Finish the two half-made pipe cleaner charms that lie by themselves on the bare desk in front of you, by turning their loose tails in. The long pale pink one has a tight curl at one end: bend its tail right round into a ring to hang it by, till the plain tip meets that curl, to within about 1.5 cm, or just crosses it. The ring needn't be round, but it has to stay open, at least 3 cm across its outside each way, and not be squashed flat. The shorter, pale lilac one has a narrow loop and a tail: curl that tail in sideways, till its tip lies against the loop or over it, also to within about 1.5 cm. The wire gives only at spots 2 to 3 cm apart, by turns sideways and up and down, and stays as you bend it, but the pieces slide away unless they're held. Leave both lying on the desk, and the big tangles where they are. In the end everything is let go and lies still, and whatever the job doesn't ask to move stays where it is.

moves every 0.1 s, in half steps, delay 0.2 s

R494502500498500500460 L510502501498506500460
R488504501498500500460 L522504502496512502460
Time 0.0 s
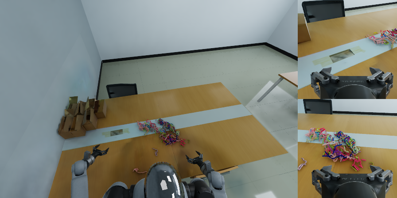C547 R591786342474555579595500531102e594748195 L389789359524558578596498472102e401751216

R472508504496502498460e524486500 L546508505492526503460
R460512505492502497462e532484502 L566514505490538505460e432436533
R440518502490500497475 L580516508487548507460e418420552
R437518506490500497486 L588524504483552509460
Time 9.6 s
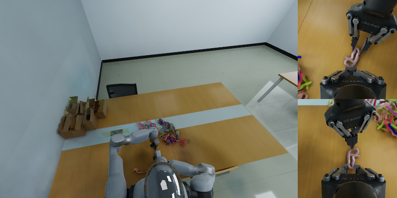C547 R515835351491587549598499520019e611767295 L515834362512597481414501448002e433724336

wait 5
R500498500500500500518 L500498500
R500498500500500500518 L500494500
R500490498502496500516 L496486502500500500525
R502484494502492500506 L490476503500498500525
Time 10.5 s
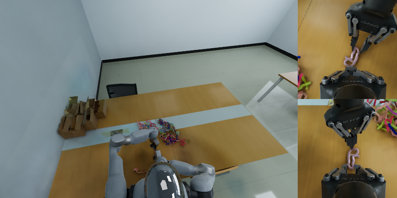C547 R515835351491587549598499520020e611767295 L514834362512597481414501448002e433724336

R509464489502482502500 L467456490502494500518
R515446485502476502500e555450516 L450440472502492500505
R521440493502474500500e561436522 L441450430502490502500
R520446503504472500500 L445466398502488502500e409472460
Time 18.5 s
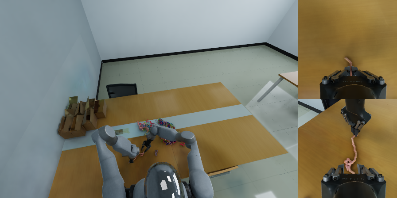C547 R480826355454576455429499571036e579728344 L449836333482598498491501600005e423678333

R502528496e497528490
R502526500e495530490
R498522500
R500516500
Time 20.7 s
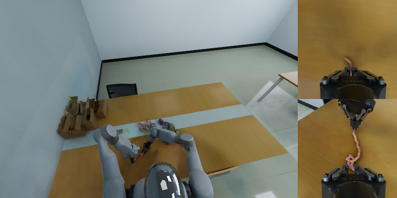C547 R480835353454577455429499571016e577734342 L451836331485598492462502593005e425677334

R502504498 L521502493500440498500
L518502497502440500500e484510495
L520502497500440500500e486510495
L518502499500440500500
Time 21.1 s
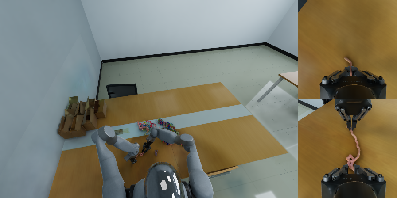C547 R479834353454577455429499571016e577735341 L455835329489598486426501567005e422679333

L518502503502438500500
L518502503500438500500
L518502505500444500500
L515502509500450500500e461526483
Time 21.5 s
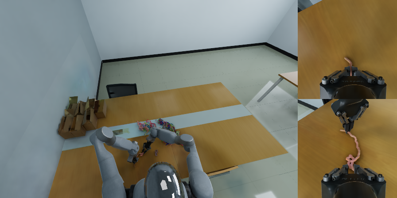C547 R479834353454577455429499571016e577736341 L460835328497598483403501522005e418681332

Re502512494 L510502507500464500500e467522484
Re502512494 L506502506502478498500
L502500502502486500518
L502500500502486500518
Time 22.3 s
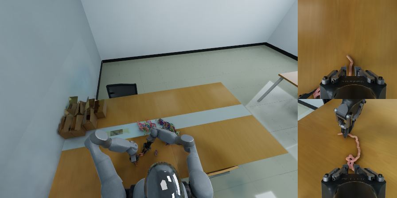C547 R480835353454577455429499571015e578737340 L463835330504599488404500470022e408686327

L512502479510432507500e452554467
L516500477508434505500
L513500483506450504500
L511502489504464504500
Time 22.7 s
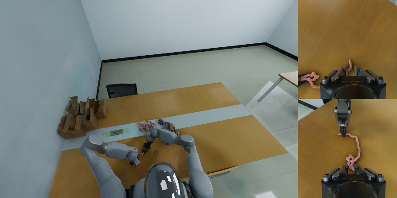C547 R480835353454577455429499571015e578737340 L463836327502600498431500428023e400694321

L510502497502482500500
L504500498
hold
hold
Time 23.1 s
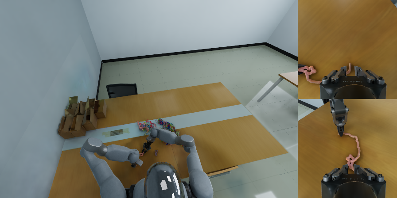C547 R480835353454577455429499571015e578737340 L464836326500600500448500414023e398699320

hold
L502502502502500500477
L504504502502500500477
R500498500500506500490 L504504504500496500486
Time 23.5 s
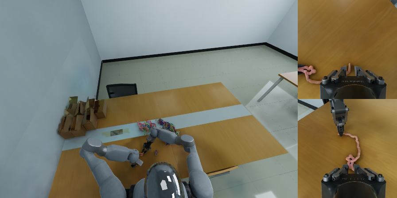C547 R480835353454577455429499571015e578737340 L464836326501600500449501414018e398699319

R500498500500510500490 L501502508500492500500
R500494500502520500490 L497496516500484500500e502494502
R498490498502530500490 L494492522500476500500e498492498
R500490494502542502490 L492494532500468502496
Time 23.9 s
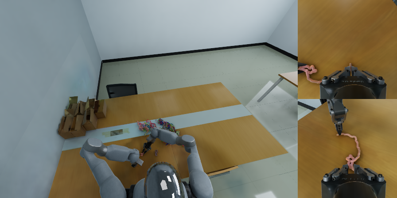C547 R480835353452577458434500575015e581738339 L465836327501600500452501412005e398699320

R500492494502550502490e587528456 L495500538500460502496
R501494490502552500490e582538448 L493502544502460502496e549452540
R495492488504552500490 L493502548502460504496
R495490486504550500490 L497502548502458504496
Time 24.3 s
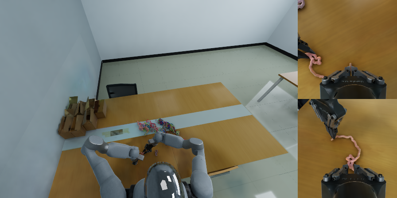C547 R480834354443579477461498592015e596741333 L466835332502600500476500403005e401695323

R497492484502550502490 L503502550502458502496
R497492486502552502490 L504500550502460502496
R497494484502552500490 L507500549502458502496e537484523
R495494484500548500490 L509502547502462502496e537486521
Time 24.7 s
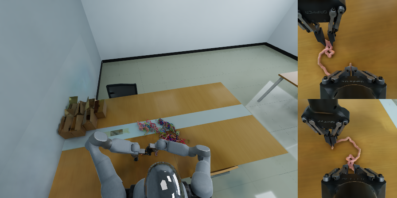C547 R481834353440580503500495600015e606749322 L466835340501600500507500400004e408690328

R495496484500544500490 L509504545502466502496
R499498490502534498490e493488518 L509504537502472502496
R499498490502526498490e489500507 L510502527502478502496e527494514
R496498494500516498490 L507502519502486500496e533482516
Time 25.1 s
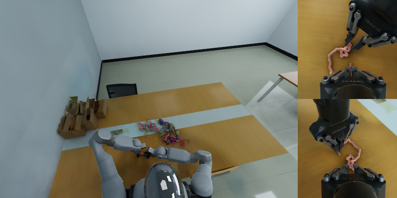C547 R481834352445580525535495594015e608755316 L469835348500600500533500406004e414689331

R494498494500510500490 L501500514502492500496
R496498496 L495500510
R496498496e499488514 L498500506e512492505
Re499486516 L498500506e512492505
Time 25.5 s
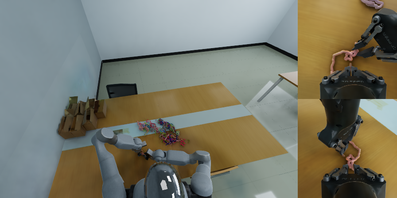C547 R481834351450580531545494589015e607756316 L470836350501600500542500409004e418687333

L497498508
L500500504
hold
hold
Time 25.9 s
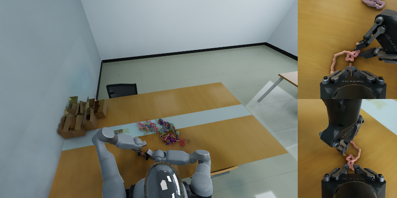C547 R480834351450580532546494589015e606755317 L470836351500600501542500409004e419686333

R500502498 L506502502
R500504500 L510504505
R502504502e496474528 L510504505e543480515
R502504502e495464536 L510502501e551472518
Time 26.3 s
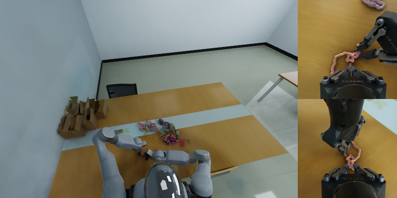C547 R480834351449580532546494589015e606754318 L470836351500600501542501409004e420686334

R504500506502498498523 L504498502500502502516
R502498504502498498523 L500498498500500500516
R502488504500500500520e498468528 L500486498500500500513e532466504
R504476502500498500507e500456534 L498476496e538452503
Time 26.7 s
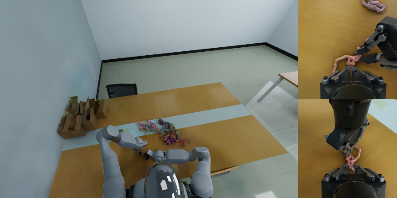C547 R480834350449580531545494589017e606750322 L472836352500600501542501409006e427683336

R513448509502492498500 L494446500
R523428510502488498500 L488426495
R551418518502476500500 L468414504
R575418523502464502500e575360519 L449418506e491410457
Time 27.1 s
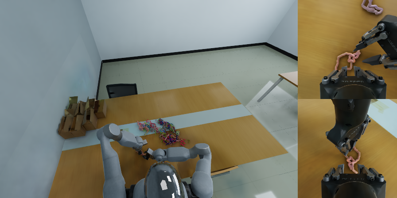C547 R481828350448581529542495591037e608741327 L471828353499600502542502409019e430673335

R594440533504462498500e569354511 L433438513e503422462
R592456532504462496500 L433456517
R566476525502476496500 L447478508
R546486525502488498500 L467488508
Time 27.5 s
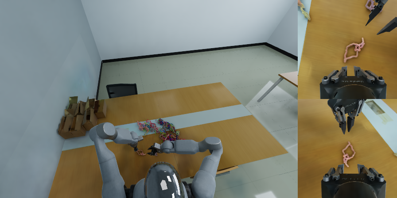C547 R492814352442580516520495598037e619721329 L463814356500600502542501409019e428658328

R521496510 L488496501e518486499
R513500511e502484502 L494500502e522488502
R506500504e498488504
R504500506
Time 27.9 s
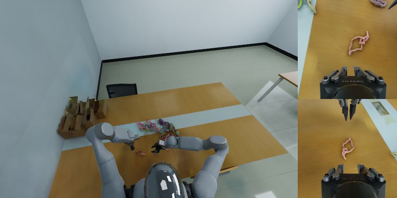C547 R502811355441580509507494600037e624711327 L455811357500600501542501409019e427654325

R502500504
hold
hold
hold
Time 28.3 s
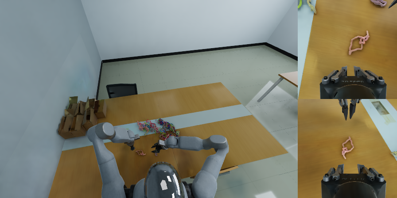C547 R502811355441580509507494600037e624710328 L455811357499600501542501409019e428654325

hold
hold
hold
hold
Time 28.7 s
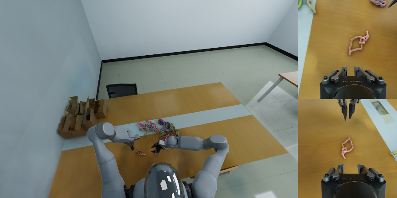C547 R502811355441580509507494600037e624710328 L455811357500600501542501409019e428654325

hold
hold
hold
hold
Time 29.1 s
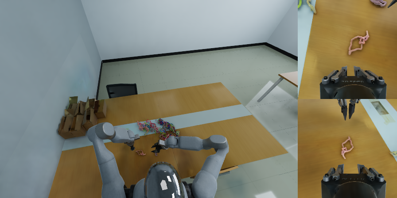C547 R502811355441580509507494600037e624710328 L455811357500600501542501409019e428654325

hold
hold
hold
hold
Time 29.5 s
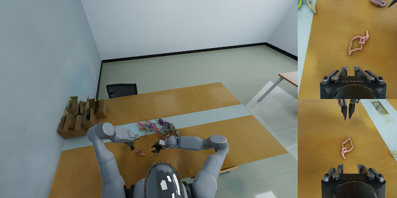C547 R502811355441580509507494600037e624710328 L455811357500600501542501409019e428654325

done
